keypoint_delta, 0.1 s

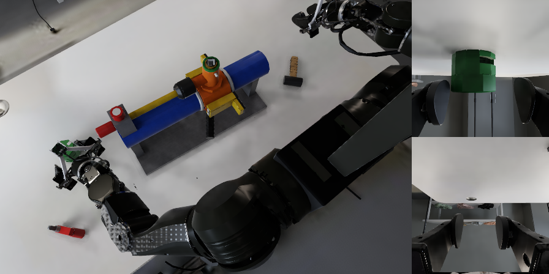R 284 655 648, -49 57 66, -80 0 -60, 51. L -401 807 266, -72 51 47, -55 0 -84, 76. Camera 852, 0 93 37, 100 0 0

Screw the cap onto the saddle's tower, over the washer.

R500500500503500503496500497 L486508513497502499504501506
